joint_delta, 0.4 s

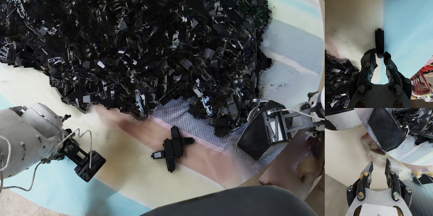R joints 92 -24 -91 -128 -6 -42 64, 277 -346 184, 0 0 -100, 99 -11 0, 35. L joints -32 -80 75 -95 62 -23 8, 393 214 17, 0 0 -100, -60 80 0, 18. Camera 188 7 968, 25 -7 -97, -26 -97 0

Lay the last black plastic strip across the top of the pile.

R500500500500500500500501 L449501488465460471491482
